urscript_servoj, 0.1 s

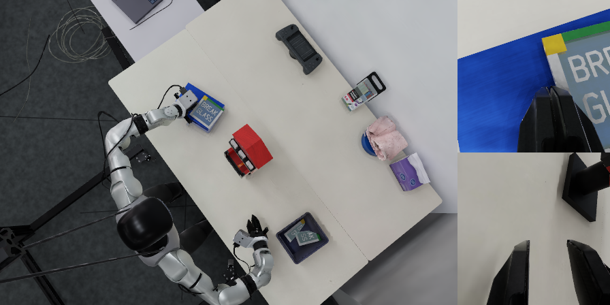R joints -30 -71 30 26 13 -56 50, 275 -178 93, 29 77 -58, 73 22 65, 24. L joints -44 76 -39 13 -86 34 12, 368 300 78, 72 2 -69, 2 -100 -2, 0. Camera 229 -99 1504, 9 12 -99, 80 -60 0
servoj([-0.5168, -1.2348, 0.5307, 0.4453, 0.2267, -0.9750, 0.8736]) # right
rq_move(179) # right
servoj([-0.7720, 1.3197, -0.6790, 0.2183, -1.4992, 0.6006, 0.2086]) # left
rq_move(255) # left

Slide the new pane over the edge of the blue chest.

servoj([-0.7839, 1.2929, -0.6781, 0.2005, -1.5159, 0.6125, 0.2357]) # left
